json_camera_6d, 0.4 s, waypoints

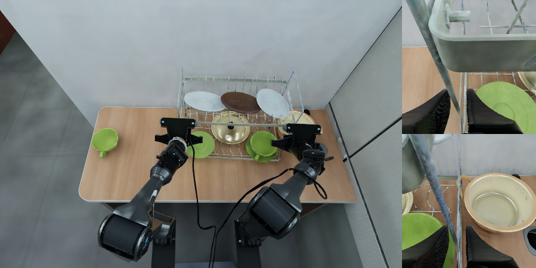R 328 11 897, 2 -32 95, 100 6 0, 20. L -75 -7 899, 1 -31 95, 100 4 0, 20. Camera 936, 1 -51 -86
{"right": {"position": [0.328, 0.011, 0.897], "rotation": [0.055, -0.945, -0.323, 0.998, 0.059, -0.003], "gripper": 0.020}, "left": {"position": [-0.075, -0.007, 0.899], "rotation": [0.035, -0.949, -0.313, 0.999, 0.037, -0.002], "gripper": 0.020}}

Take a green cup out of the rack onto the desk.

{"right": {"position": [0.327, 0.011, 0.901], "rotation": [0.054, -0.943, -0.327, 0.998, 0.058, -0.002], "gripper": 0.000}, "left": {"position": [-0.077, -0.007, 0.904], "rotation": [0.033, -0.949, -0.313, 0.999, 0.036, -0.004], "gripper": 0.000}}
